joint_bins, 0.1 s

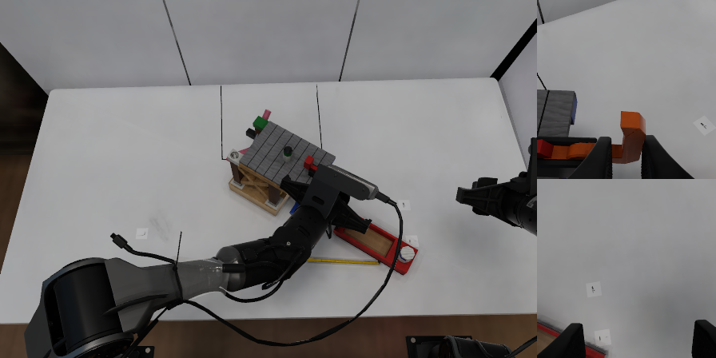R joints -10 52 -52 -1 57 0, 239 -349 284, 57 -12 -81, -18 -98 2, 57. L joints -66 107 -70 88 28 -105, 297 -120 195, 69 -50 -53, -57 -82 5, 15. Camera 1 4 861, 43 1 -90, -3 -100 -2

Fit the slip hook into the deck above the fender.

140 139 131 128 132 128 148 126 123 133 126 130 129 39
